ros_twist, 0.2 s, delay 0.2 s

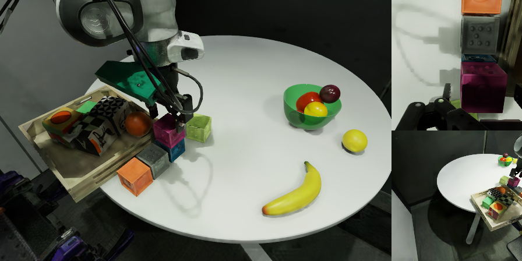R 498 -85 110, 1 0 -100, 1 100 0, 80. Camera 202 -407 492, 57 45 -69, 60 -80 -3

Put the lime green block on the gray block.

twist: {linear: {x: 0.130, y: -0.021, z: 0.019}, angular: {x: 0.01, y: -0.02, z: 0.24}}
gripper: {position: 0.086}
